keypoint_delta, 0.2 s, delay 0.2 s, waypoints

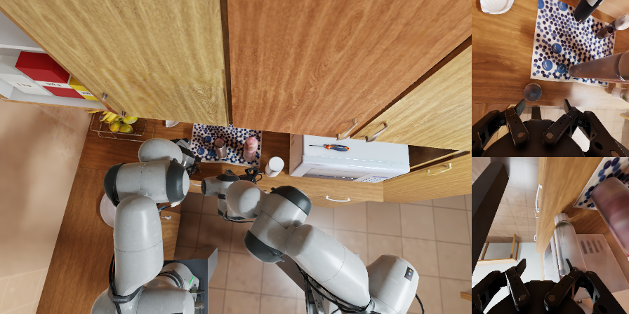R 146 1271 217, 81 57 17, -13 -11 99, 89. L -240 1319 328, 24 97 10, 97 -24 2, 89. Camera 1457, 0 96 26, 100 0 0

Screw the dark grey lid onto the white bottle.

R515546494532455606434473569 L500537505451530470454485485
